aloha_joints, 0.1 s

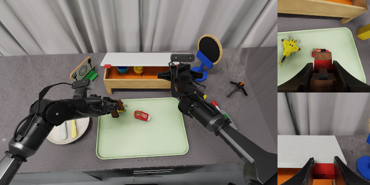R joints 32 87 -70 -68 31 78, 444 -152 207, 92 -1 -38, -1 -100 0, 24. L joints -22 71 -69 -24 53 -9, 281 91 192, 45 -53 -72, -24 -84 48, 24. Camera 4 -2 722, 53 0 -85, -2 -100 -1
[-0.392, 1.242, -1.203, -0.416, 0.918, -0.164, 0.24, 0.563, 1.512, -1.225, -1.184, 0.544, 1.359, 0.24]

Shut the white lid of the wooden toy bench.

[-0.392, 1.242, -1.203, -0.416, 0.918, -0.164, 0.18, 0.598, 1.497, -1.110, -1.250, 0.566, 1.485, 0.19]
